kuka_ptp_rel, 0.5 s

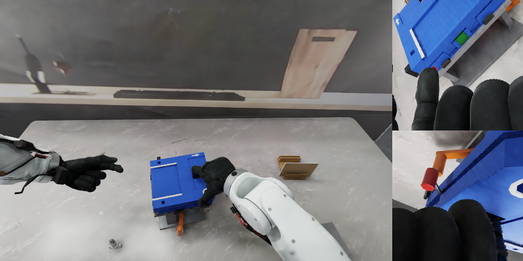R joints -83 -63 57 -111 -73 -2 35, 429 -39 133, -9 46 -88, -98 -21 0, 67, tips -23 -106 192, -6 -194 204, 2 -129 114, 45 -151 89, 21 -128 75. L joints 153 62 -81 -88 -136 -12 -40, 458 223 201, 24 -96 11, 7 -9 -99, 32, tips -26 139 206, -25 172 194, -16 130 115, -2 131 104, 11 127 98. Camera 86 -10 711, 72 0 -70, 1 -100 1

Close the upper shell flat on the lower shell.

R: PTP_REL {A1 0.32, A2 -0.12, A3 0.06, A4 1.17, A5 0.62, A6 -0.79, A7 -0.81}
R: GRIP(48.2)
L: GRIP(35.3)
